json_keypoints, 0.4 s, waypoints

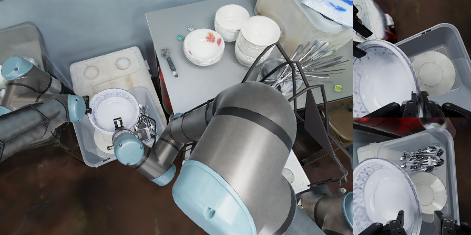R 495 109 -88, 52 15 -84, -85 5 -52, 52. L 622 209 -66, -9 -30 -95, 24 92 -32, 10. Camera 148 -4 756, 37 -13 -92, -32 -95 0
{"right": {"points": [432.3, 91.1, 12.7, 525.8, 107.5, -69.1, 464.3, 110.9, -106.8]}, "left": {"points": [633.3, 245.4, 47.5, 625.8, 222.8, -71.0, 618.5, 195.4, -61.5]}}

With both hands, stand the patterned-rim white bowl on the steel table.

{"right": {"points": [434.3, 91.5, 5.4, 527.3, 107.9, -76.9, 465.8, 111.1, -114.3]}, "left": {"points": [633.2, 245.7, 47.4, 624.5, 218.5, -69.6, 619.7, 200.1, -63.3]}}
